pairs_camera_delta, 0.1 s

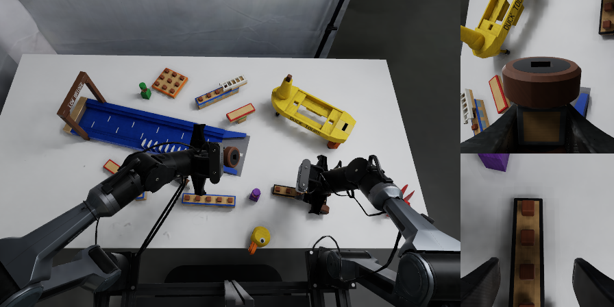R 206 98 807, -40 23 89, 25 -90 35, 57. L -28 6 691, 58 -13 80, -1 99 16, 31. Camera 851, 2 -38 -92

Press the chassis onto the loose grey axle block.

R: position x=+1 y=+8 z=-1 rotation rx=-1.6 ry=-0.1 rz=+0.0 grip=-1 | L: position x=+0 y=+0 z=+0 grip=-31
